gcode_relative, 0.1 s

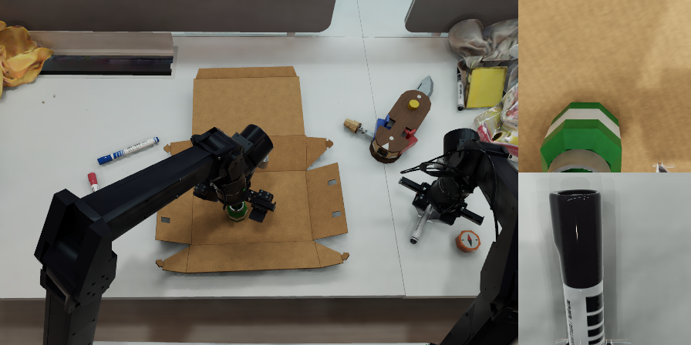R 336 -368 13, -1 0 -100, -52 -85 0, 14. L 334 38 49, 9 -4 -100, -38 -92 0, 67. Camera -2 -2 848, 46 -1 -89, 1 -100 1

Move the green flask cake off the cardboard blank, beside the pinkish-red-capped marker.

T1 G91 G1 X2.2 Y2.4 Z3.4 A-0.2 B0.0 C-3.8 S0.0
T2 G91 G1 X0.1 Y0.0 Z-2.4 A0.0 B0.0 C0.0 S66.4
